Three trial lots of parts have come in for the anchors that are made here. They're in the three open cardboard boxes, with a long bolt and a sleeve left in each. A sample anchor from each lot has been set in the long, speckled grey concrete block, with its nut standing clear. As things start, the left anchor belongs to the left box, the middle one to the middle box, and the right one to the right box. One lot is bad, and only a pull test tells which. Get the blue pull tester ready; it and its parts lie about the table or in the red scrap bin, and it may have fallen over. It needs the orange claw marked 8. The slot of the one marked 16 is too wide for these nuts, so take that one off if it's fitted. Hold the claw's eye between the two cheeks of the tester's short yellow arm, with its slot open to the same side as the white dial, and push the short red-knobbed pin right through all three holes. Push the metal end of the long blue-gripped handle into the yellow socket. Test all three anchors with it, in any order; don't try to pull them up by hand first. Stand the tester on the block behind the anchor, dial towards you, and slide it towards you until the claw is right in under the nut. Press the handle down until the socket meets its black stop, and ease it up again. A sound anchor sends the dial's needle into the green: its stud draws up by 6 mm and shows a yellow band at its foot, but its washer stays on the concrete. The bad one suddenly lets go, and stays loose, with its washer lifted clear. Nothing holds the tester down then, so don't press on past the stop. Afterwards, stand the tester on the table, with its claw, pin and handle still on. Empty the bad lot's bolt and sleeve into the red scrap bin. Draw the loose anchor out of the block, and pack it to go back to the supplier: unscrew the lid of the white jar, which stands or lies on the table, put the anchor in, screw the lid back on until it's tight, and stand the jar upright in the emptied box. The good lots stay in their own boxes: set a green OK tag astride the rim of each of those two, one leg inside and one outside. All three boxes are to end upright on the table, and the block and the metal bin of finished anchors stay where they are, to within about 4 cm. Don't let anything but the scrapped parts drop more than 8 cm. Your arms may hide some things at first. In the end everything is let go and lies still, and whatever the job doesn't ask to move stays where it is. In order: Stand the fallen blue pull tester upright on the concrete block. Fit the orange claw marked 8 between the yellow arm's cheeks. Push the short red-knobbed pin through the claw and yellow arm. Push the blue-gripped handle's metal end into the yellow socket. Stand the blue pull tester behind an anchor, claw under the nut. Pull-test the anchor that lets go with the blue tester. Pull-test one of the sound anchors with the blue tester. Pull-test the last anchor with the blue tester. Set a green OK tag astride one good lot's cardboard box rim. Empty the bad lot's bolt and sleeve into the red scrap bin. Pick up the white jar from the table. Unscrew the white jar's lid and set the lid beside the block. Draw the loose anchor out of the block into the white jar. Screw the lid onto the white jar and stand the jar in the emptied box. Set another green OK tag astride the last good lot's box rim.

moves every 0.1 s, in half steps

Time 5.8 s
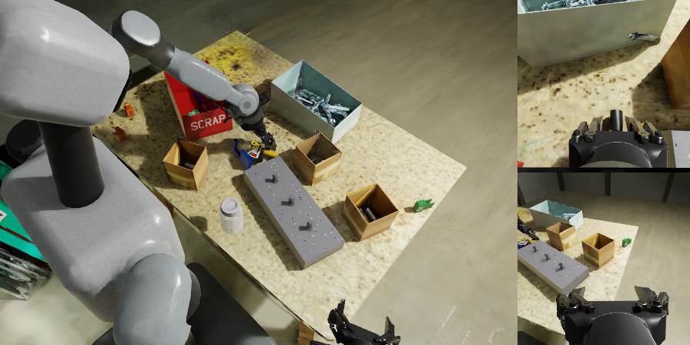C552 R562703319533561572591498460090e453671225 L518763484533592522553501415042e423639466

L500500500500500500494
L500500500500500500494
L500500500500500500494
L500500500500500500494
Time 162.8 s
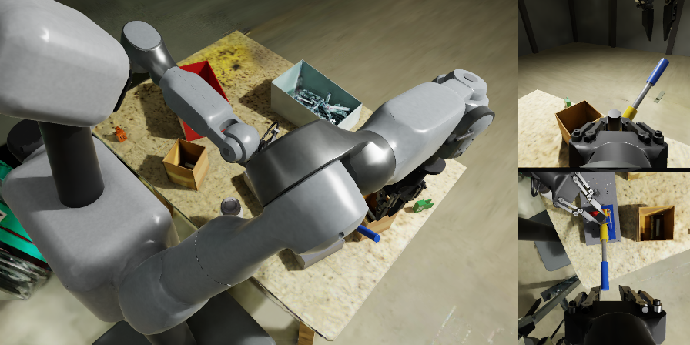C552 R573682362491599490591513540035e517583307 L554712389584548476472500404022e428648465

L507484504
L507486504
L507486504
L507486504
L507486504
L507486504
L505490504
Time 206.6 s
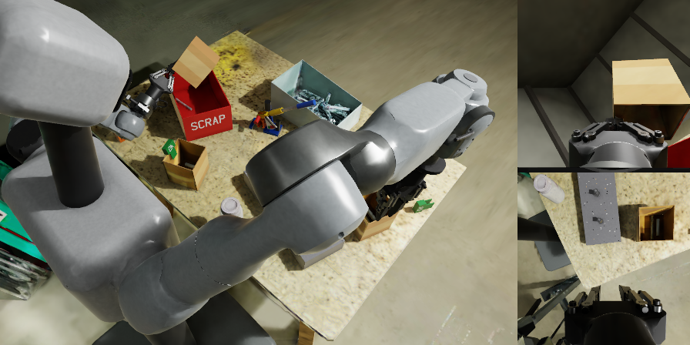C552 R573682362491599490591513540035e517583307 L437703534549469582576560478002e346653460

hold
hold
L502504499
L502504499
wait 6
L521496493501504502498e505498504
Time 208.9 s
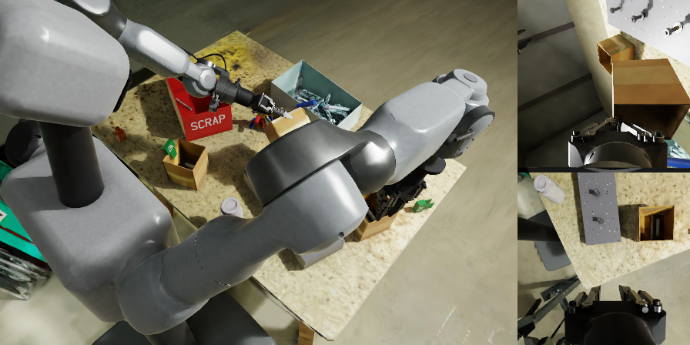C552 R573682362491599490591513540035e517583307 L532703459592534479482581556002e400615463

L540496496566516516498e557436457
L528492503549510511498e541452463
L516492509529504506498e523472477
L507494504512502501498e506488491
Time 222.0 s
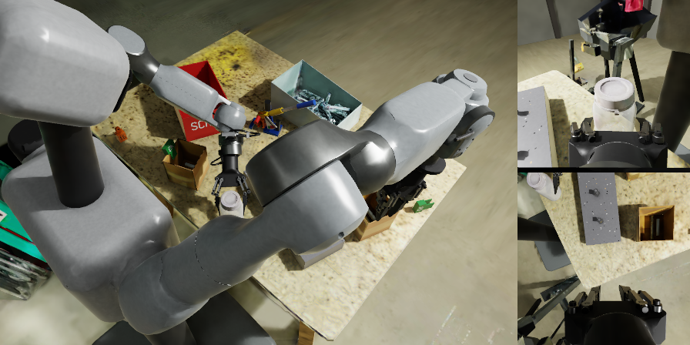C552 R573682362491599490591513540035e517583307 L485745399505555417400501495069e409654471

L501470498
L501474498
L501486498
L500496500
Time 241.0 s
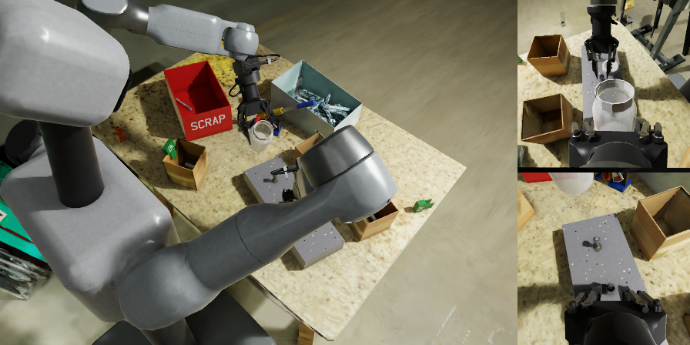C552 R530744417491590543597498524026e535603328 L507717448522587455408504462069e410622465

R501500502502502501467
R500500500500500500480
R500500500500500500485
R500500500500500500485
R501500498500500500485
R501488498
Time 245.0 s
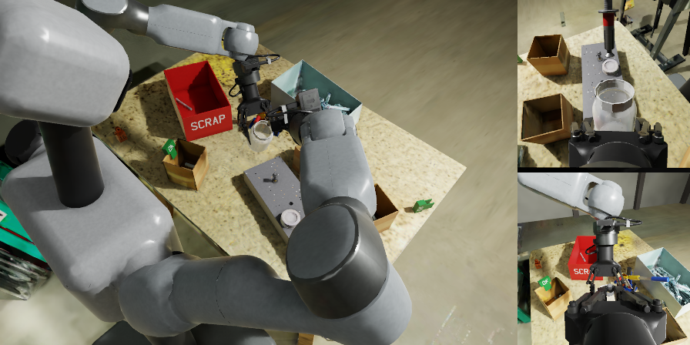C552 R515672432473559576593496537015e527596288 L507717448522587455408504462069e410622465

hold
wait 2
R499508504
R495520509
R492528512
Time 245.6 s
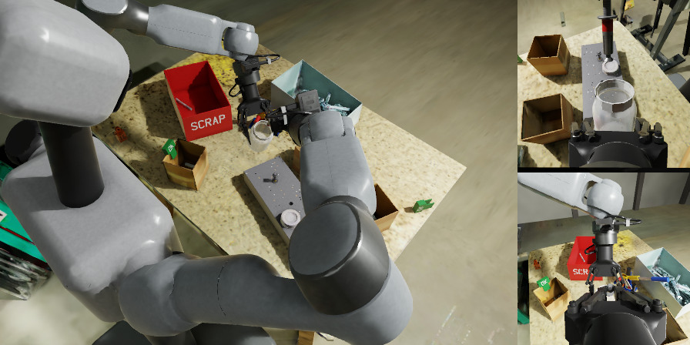C552 R514674434473559576593496536015e528596289 L507717448522587455408504462069e410622465

R491530512
R491526512
R491526510
R491526512
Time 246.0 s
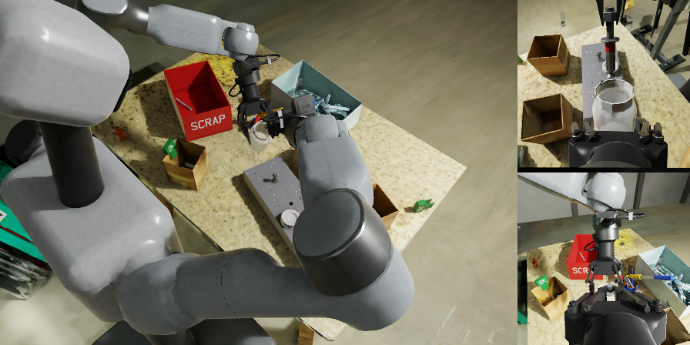C552 R513678436473559576593496536015e530597294 L507717448522587455408504462069e410622465

R491530512
R491530512
R491526510
R491526510
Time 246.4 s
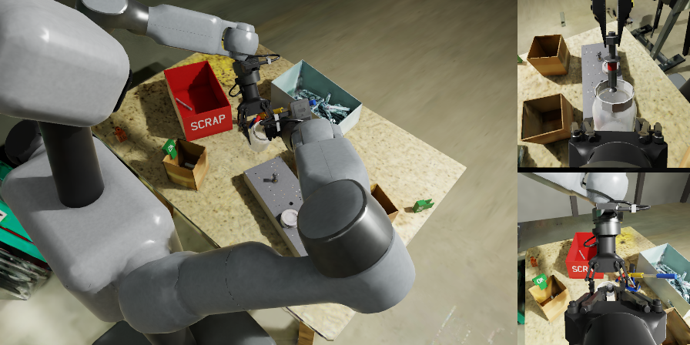C552 R512683438473559576593497536015e531597298 L507717448522587455408504462069e410622465

R491526512
R491530512
R490530514
R493526511
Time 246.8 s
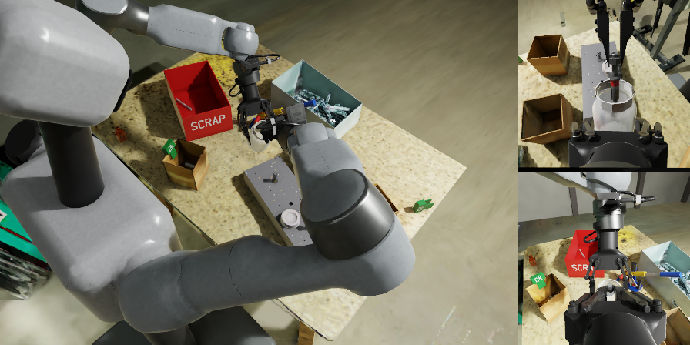C552 R510688441472559576593497536015e533598303 L507717448522587455408504462069e410622465

R495524511
R498524514
R498528516
R502526517
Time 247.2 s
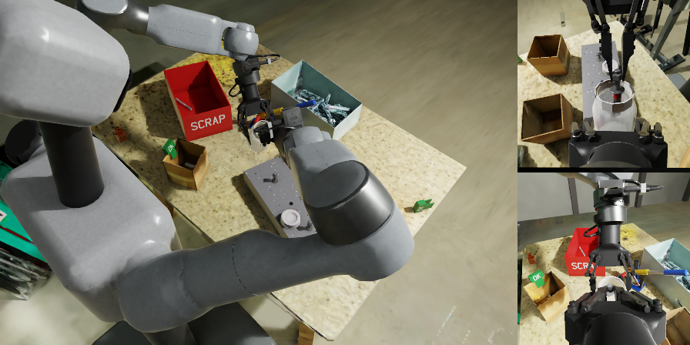C552 R508694443472559575593497537015e534600308 L507717448522587455408504462069e410622465

R500526516
R502526517
R500526515
R502524515
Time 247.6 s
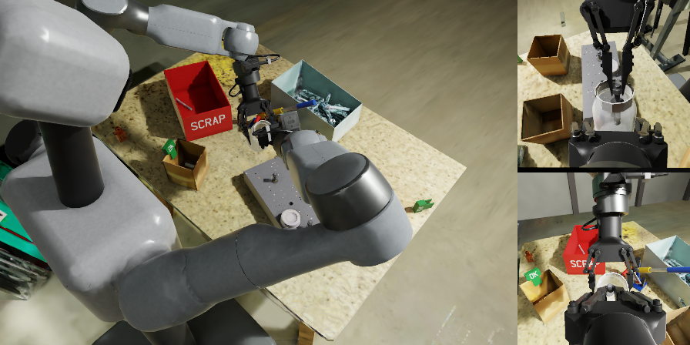C552 R507699445472559575593497537015e536601312 L507717448522587455408504462069e410622465

R503516511
R504506507501500498514
R505500505501500498509
R507498506502502499506
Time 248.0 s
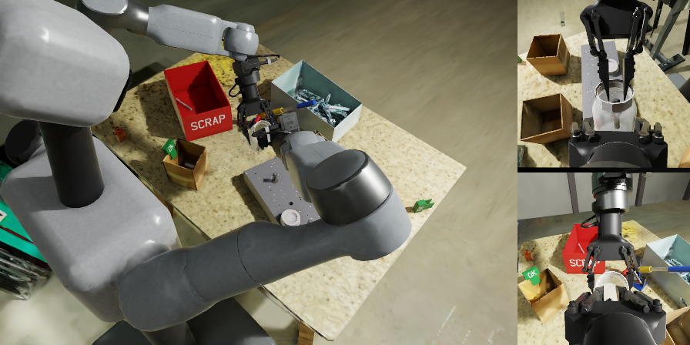C552 R507700446472559576593497537023e536602314 L506717448522587455407503462069e410622465

R505500504
hold
hold
R503496490500500500540
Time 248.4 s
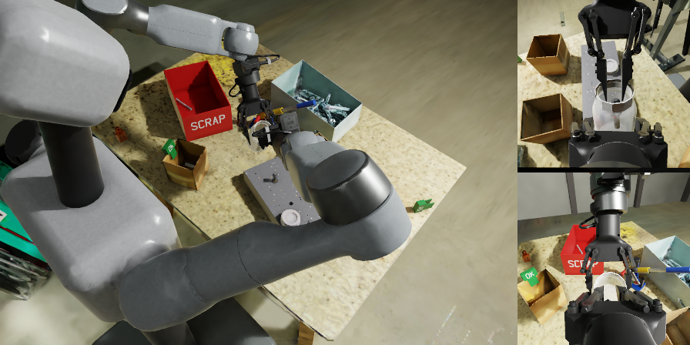C552 R508700446473559576593496536029e536602314 L506717448522587455407503462069e410622465

R507490483500500500540
R510486480498500499540
R511492476498500499531
R511488474498500499531 L498500506
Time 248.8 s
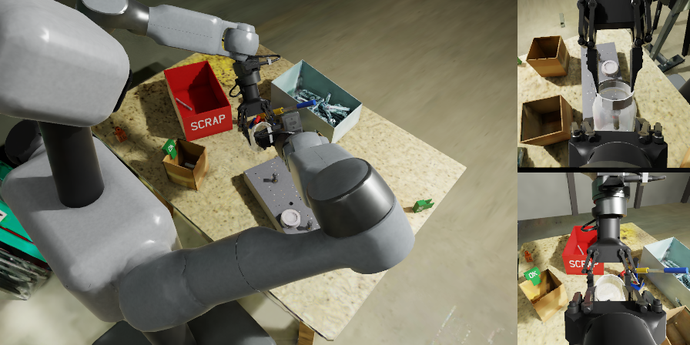C552 R509697443473559576593496537052e535601309 L507717447522586455407504462070e410622465

R512486472498500499529 L498500506
R509490484500500500521
R508488486500500500505
R508488479
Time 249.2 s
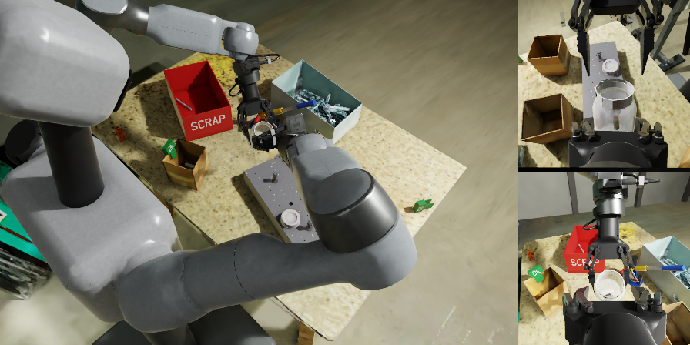C552 R510695439473559576593496537077e535600305 L507717448522587455408504462070e410622465

R506488485
R504496495
hold
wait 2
R531566461482508497500e504506499
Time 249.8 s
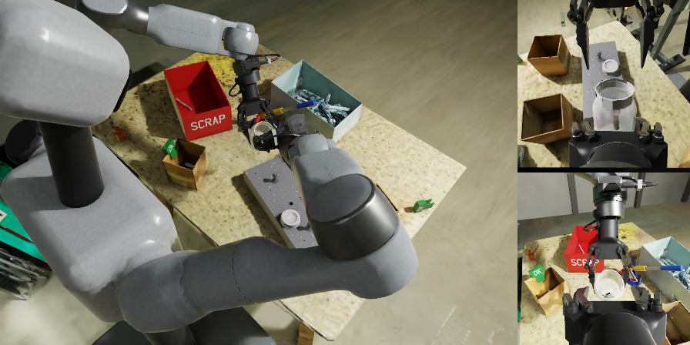C552 R512696437474561575593496536077e535601302 L507717448522587455408504462070e410622465

R591700363447524488500e517522498
R571664384457520490500e515520498
R563680337448518492500e519526499
R566668327447516488500e515522498
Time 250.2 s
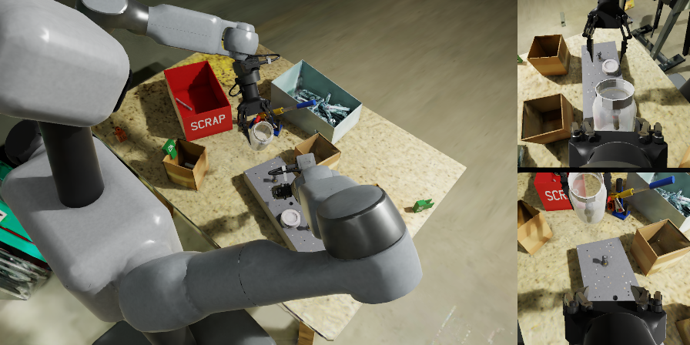C552 R529732408490586551597497524077e537604302 L507717448522587455408504462070e410622465

R531604386468512495500e511516499
R503522474494502500500
hold
hold
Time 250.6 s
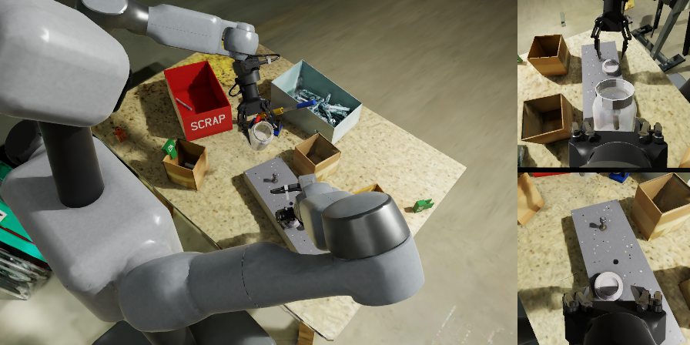C552 R530740400492590543598499521077e538606302 L507717448522587455408504462069e410622465

R504500501
R504500501
R504500501
R504500501
R504500501
R504500501
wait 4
R499512502
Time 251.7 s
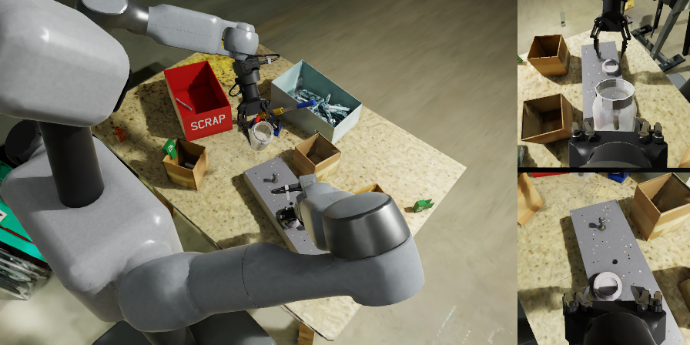C552 R531741400492590544598499521077e539606302 L507717448522587455408504462069e410622465

R497522503
R495528505
R494526507
R497516503
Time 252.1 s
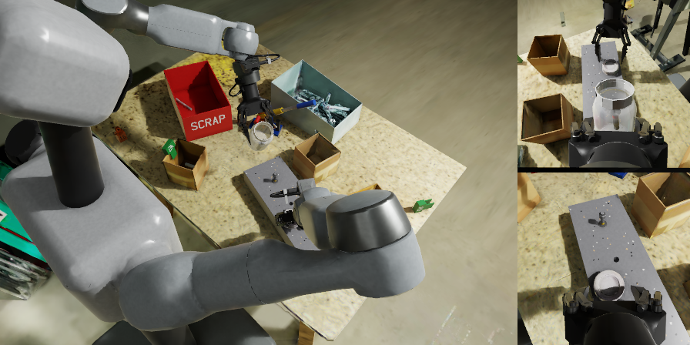C552 R530746400492590543598499521077e541609305 L507717448522587455408504462069e410622465

R498514506
R499514512
R497518512
R497516510
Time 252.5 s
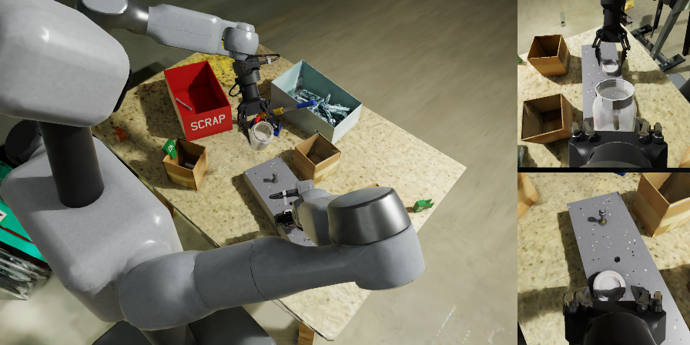C552 R529749402492590543598499521077e542611308 L507717448522587455408504462069e410622465

R498510508
R498504506501502498460
R501500504501500498460
R496498501500498500460
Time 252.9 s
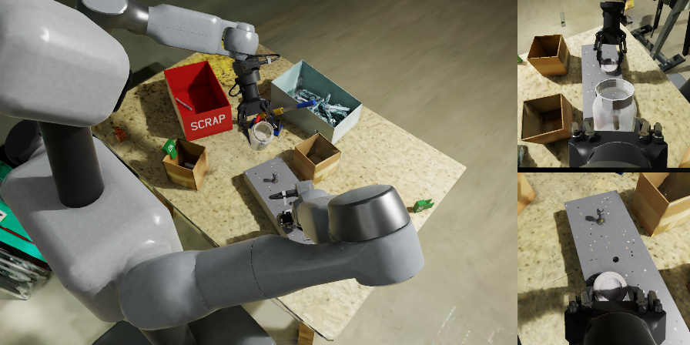C552 R530750402493590543598498520062e542611309 L507717448522587455408504462069e410622465

R494498500499500502460
R498498501500500500460
R498498501500500500460
R498486501
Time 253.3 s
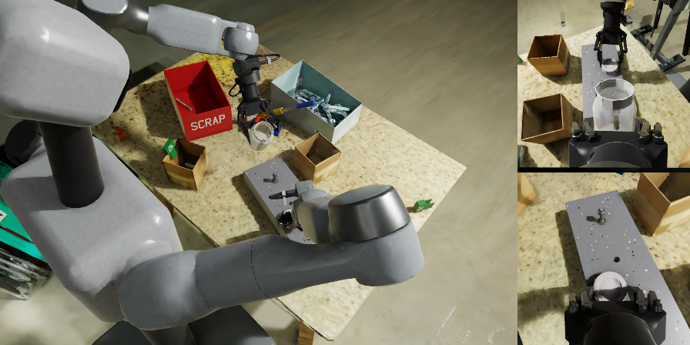C552 R530750402492590543598499520062e542611309 L507717448522587455408504462069e410622465

R498474501
R495468503
R494468500
R494468498
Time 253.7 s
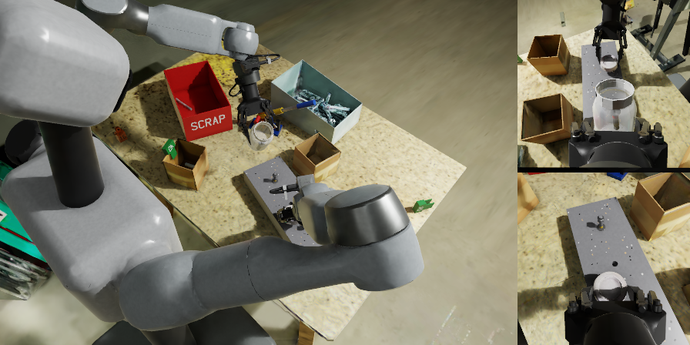C552 R530744403493590543598498520062e540608307 L507717448522587455408504462069e410622465

R494480498
R494492498
R492498498
R492500498
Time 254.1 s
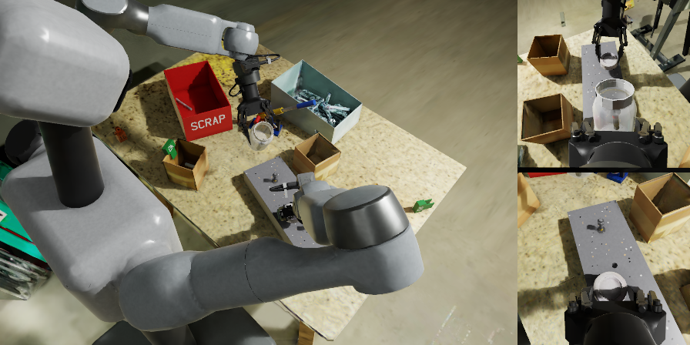C552 R530742403493590544598498520062e540607306 L507717448522587455408504462069e410622465

R496500499
R496500499
R496500499
R496500499
R496500499
R496500499
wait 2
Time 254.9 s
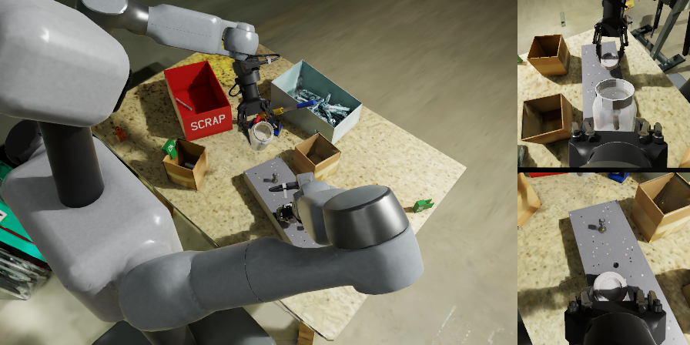C552 R529742402492590543598499520062e539607304 L507717448522587455408504462069e410622465

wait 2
R489454534514494502490e495494480
R457352598546476506490e481482439
R429264630568462508490e471478409
R444290591555468503490e474486418
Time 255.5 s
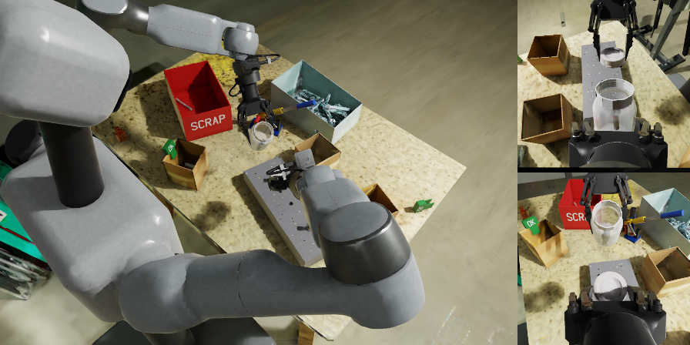C552 R519712419478572566593494537062e536604295 L507717448522587455408504462069e410622465

R477396537525486499490e486496459
R496474507506498500490
hold
hold
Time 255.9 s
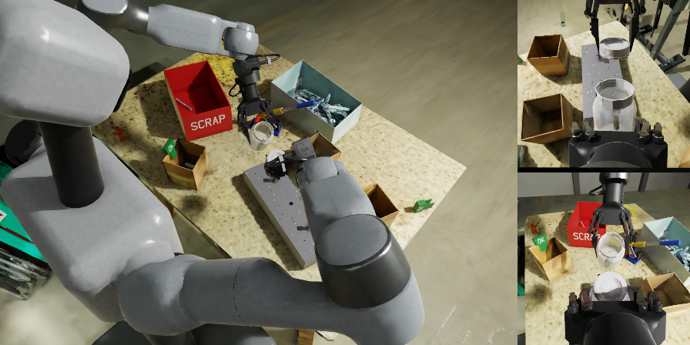C552 R517704422476567570591491540062e535604291 L507717448522587455408504462069e410622465

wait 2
R499492512502494499490e502502507
R491472539510476492490e509504527
R487450569519456484490e518508555
R480444582520440479490e523514577
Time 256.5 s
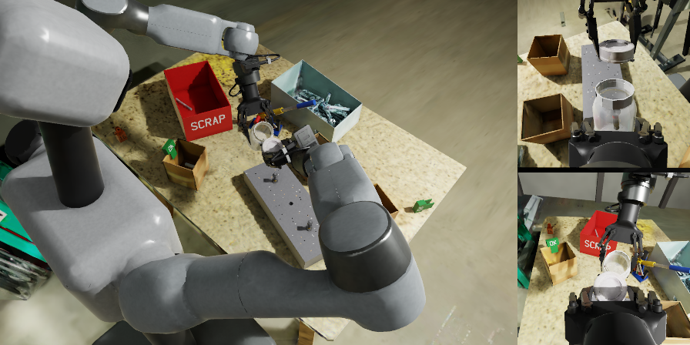C552 R513697430463563568578480560062e537605297 L507717448522587455408504462069e410622465

R475452578519432474490e525524590
R476468564516432473490e526532594
R486486546511438474490e522536587
R497498532506452477490e516534571
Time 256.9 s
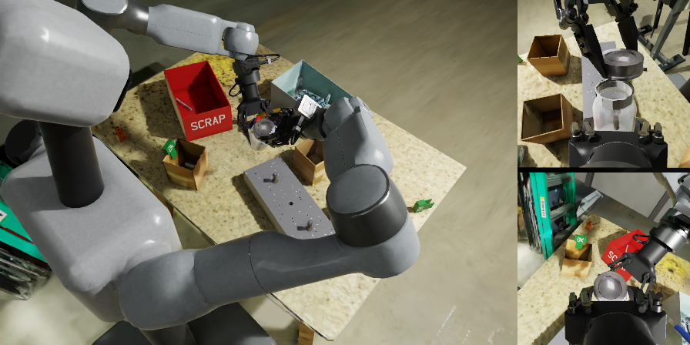C552 R507691439446566552536462585062e541610313 L507717448522587455408504462069e410622465

R504504522504472486490e510524546
R502500515501490496490e504512522
R505502505
R503498505
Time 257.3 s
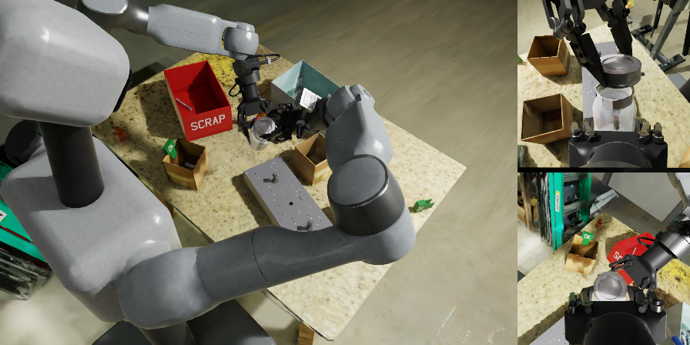C552 R507691440445568548527460588062e543613318 L507717448522587455408504462069e410622465

R503500503
R503500503
R503500503
R503500503
R503500503
R503500503
hold
